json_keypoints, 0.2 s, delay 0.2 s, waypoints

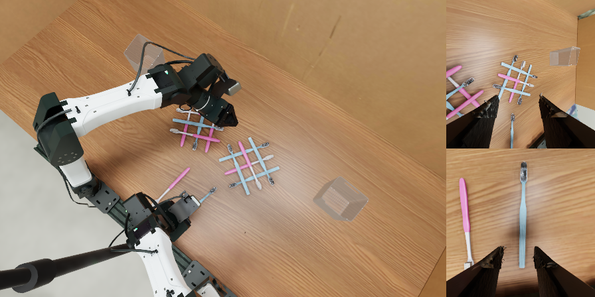R 115 -37 59, 36 -5 -93, -15 -99 -1, 36. L 410 12 191, 26 -60 -76, -12 -80 59, 55. Camera 170 -147 946, 21 15 -97, 62 -79 1
{"right": {"points": [71.4, -31.5, 170.7, 119.4, -9.6, 59.4, 110.8, -64.6, 58.8]}, "left": {"points": [379.4, 84.3, 281.4, 405.6, -17.8, 212.8, 414.8, 42.3, 168.2]}}

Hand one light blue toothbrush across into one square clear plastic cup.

{"right": {"points": [73.1, -28.0, 158.0, 122.8, -9.9, 46.7, 113.0, -65.0, 47.4]}, "left": {"points": [380.3, 84.8, 282.4, 405.9, -16.7, 212.9, 415.1, 42.7, 169.2]}}
